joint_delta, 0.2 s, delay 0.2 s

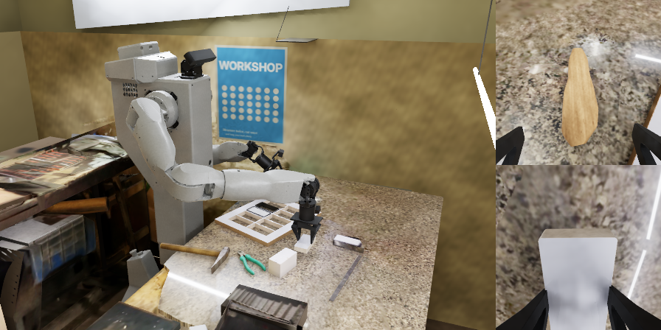R joints -66 -42 80 81 9 -43 79, 651 -198 63, -1 -1 -100, 100 -8 -1, 47. L joints -29 16 3 -138 41 53 -39, 404 295 91, 74 16 -65, 21 -98 0, 90. Torso joints -151. Base. Head -6 50. Camera 983 -1589 873, -35 87 -34, 93 37 0

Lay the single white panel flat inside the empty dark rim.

R467517542586529558541480 L500500500500500500500499 B500500500
